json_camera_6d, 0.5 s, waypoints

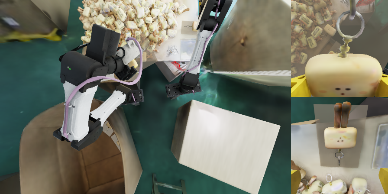R 374 -559 784, 8 8 99, -7 99 -7, 94. L -76 -145 488, 30 -32 90, 63 77 6, 67. Camera 866, -8 -13 -99
{"right": {"position": [0.374, -0.559, 0.784], "rotation": [0.994, 0.066, -0.083, -0.072, 0.995, -0.073], "gripper": 0.094}, "left": {"position": [-0.076, -0.145, 0.488], "rotation": [0.715, -0.546, -0.437, 0.629, 0.775, 0.062], "gripper": 0.067}}

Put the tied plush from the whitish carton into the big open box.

{"right": {"position": [0.374, -0.559, 0.784], "rotation": [0.994, 0.063, -0.084, -0.069, 0.995, -0.072], "gripper": 0.094}, "left": {"position": [-0.185, -0.154, 0.506], "rotation": [0.158, -0.932, -0.325, 0.982, 0.114, 0.152], "gripper": 0.052}}
